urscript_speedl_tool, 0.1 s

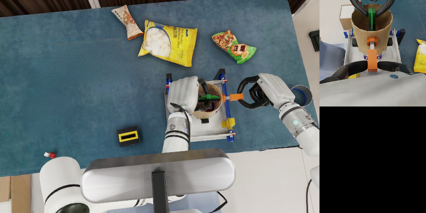R 233 776 209, -75 66 -6, -7 1 100, 15, tips 2 102 114, -13 118 145, -18 69 92, -34 75 80, -50 77 69. L 138 750 201, 77 63 7, -9 -1 100, 12, tips -3 101 112, 16 115 143, 21 69 88, 37 74 78, 53 78 69. Camera 1119, 0 97 23, 100 0 0

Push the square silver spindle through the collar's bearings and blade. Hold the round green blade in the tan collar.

speedl(in_tool([0.013, 0.000, 0.014, 0.00, 0.00, 0.00]), a=5) # right
rq_move(255) # right
set_thumb([0.000, 0.000, 0.000]) # right
set_index([0.000, 0.000, 0.000]) # right
set_middle([0.000, 0.000, 0.000]) # right
set_ring([0.000, 0.000, 0.000]) # right
set_little([0.000, 0.000, 0.000]) # right
speedl(in_tool([0.000, 0.000, 0.000, 0.00, 0.00, 0.00]), a=5) # left
rq_move(255) # left
set_thumb([0.000, 0.000, 0.000]) # left
set_index([0.000, 0.000, 0.000]) # left
set_middle([0.000, 0.000, 0.000]) # left
set_ring([0.000, 0.000, 0.000]) # left
set_little([0.000, 0.000, 0.000]) # left
